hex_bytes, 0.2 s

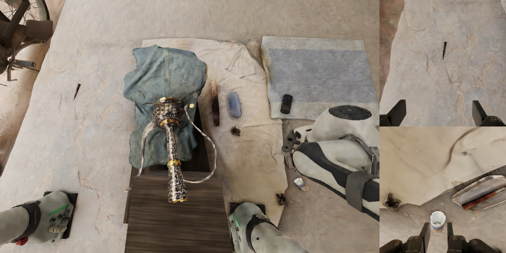R 482 594 -74, 27 83 -48, 62 23 75, 26. L -718 294 89, 3 88 47, 100 -1 -4, 88. Camera 685, -2 98 20, 100 2 0

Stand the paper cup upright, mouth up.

7307B089B7C572A8C5B33800800800800800800000
